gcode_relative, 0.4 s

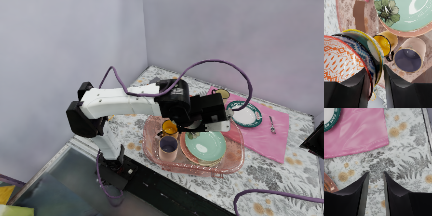R 326 -350 234, 64 -16 -75, -30 -95 -5, 21. L 201 67 263, 58 -11 -81, -77 -40 -50, 20. Camera -123 4 726, 57 29 -77, 46 -89 1

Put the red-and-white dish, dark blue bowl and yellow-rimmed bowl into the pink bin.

T1 G91 G1 X0.0 Y0.0 Z0.0 A0.0 B0.0 C0.0 S22.2
T2 G91 G1 X5.5 Y-45.8 Z0.4 A-2.1 B4.2 C-3.0 S0.0
